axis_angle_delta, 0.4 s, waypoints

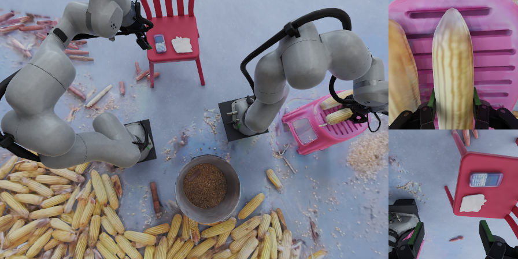R -401 -111 510, 0 26 -97, -100 0 0, 84. L 98 744 330, 2 -2 -100, 99 15 1, 53. Camera 220 -47 1388, -20 5 -98, 23 97 0

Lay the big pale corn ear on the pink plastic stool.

right position: 0.0 0.0 0.0; rotation: 0.08 -1.00 0.04 0.1; gripper: 8.4
left position: -0.3 0.7 0.0; rotation: 0.74 0.66 -0.12 1.0; gripper: 1.2
